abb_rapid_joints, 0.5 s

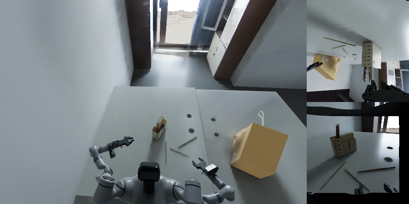R joints -13 115 -24 -80 -107 -102 90, 248 -395 153, 75 37 -56, 43 -90 -2, 62. L joints -23 -112 35 58 107 104 -267, 393 182 227, 46 -84 -28, 87 49 -7, 19. Camera -64 -30 1349, 63 2 -78, 3 -100 0
T_ROB_R: MoveAbsJ [-12.9,115.4,-23.6,-80.2,-107.4,-102.0,90.1], vmax, fine, tool0;
T_ROB_R: g_MoveTo 62.0;
T_ROB_L: MoveAbsJ [-22.7,-112.5,34.5,57.9,106.7,103.5,-267.2], vmax, fine, tool0;
T_ROB_L: g_MoveTo 18.6;

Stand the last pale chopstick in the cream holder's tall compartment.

T_ROB_R: MoveAbsJ [9.6,105.6,-45.3,-59.2,-125.3,-92.5,83.1], vmax, fine, tool0;
T_ROB_L: g_MoveTo 19.7;
